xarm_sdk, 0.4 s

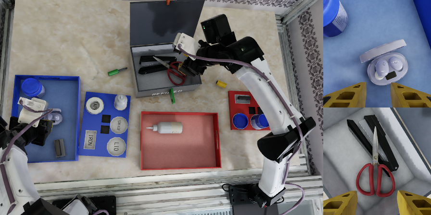R 465 -27 154, 27 36 -90, 90 -42 10, 41. L 282 432 63, 46 -19 -86, -31 -95 4, 23. Camera 153 202 860, 20 -19 -96, -5 -98 19
right.set_servo_cartesian([465.1, -27.4, 154.0, 173.6, -25.6, 67.6])
right.set_gripper_position(372)
left.set_servo_cartesian([282.5, 432.0, 63.4, 177.2, -30.1, -16.8])
left.set_gripper_position(210)

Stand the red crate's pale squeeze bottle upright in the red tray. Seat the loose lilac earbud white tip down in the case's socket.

right.set_servo_cartesian([413.7, -13.4, 155.4, 171.1, -14.5, 73.4])
right.set_gripper_position(522)
left.set_servo_cartesian([288.4, 422.7, 58.8, 189.6, -23.4, -21.2])
left.set_gripper_position(198)
